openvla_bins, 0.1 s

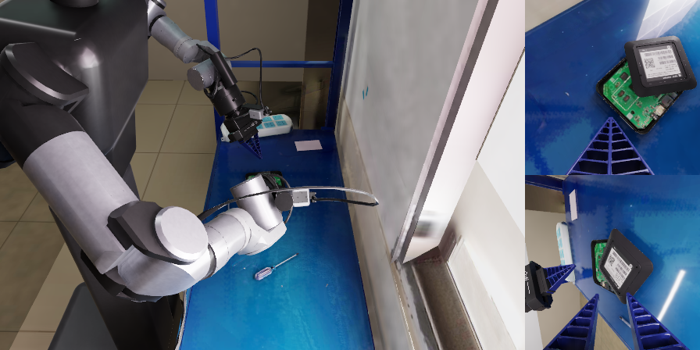R 10 52 1035, 12 -7 99, 7 100 7, 34. L -8 -57 1189, 52 83 20, -60 52 -61, 0. Camera 786, 0 -76 -65

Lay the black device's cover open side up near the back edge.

124 135 133 133 128 144 86 128 128 128 128 128 128 0
